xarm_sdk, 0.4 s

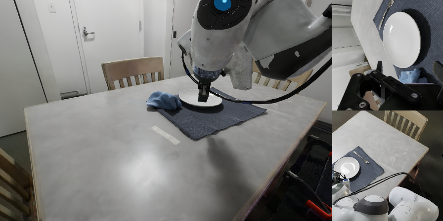R 509 69 144, 50 -65 -57, -36 44 -82, 88. Camera 190 518 312, 66 -59 -47, -64 -76 5
arm.set_servo_cartesian([508.5, 69.2, 144.1, -125.0, -0.8, -141.9])
arm.set_gripper_position(849)

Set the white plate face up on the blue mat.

arm.set_servo_cartesian([510.5, 69.8, 144.0, -124.8, -0.3, -142.2])
